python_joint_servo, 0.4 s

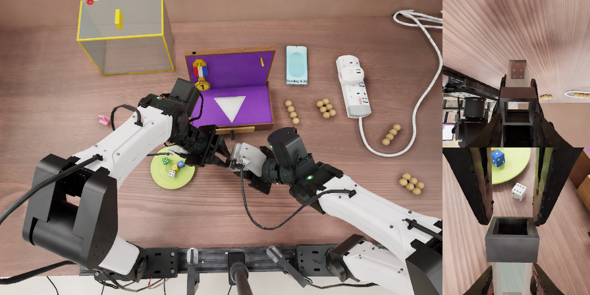R joints 33 81 30 -1 -26 -29, 228 -14 76, 23 66 -72, 94 -34 -1, 22. L joints -23 102 64 -51 46 -93, 243 24 113, -26 -68 -69, 94 -34 -2, 23. Camera 63 33 785, 30 0 -95, -1 -100 -1
right.servo_j([0.582, 1.416, 0.522, -0.012, -0.447, -0.507])
right.gripper.move(0.022)
left.servo_j([-0.401, 1.780, 1.113, -0.892, 0.810, -1.615])
left.gripper.move(0.023)

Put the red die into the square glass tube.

right.gripper.move(0.011)
left.servo_j([-0.340, 1.782, 1.201, -1.014, 0.800, -1.527])
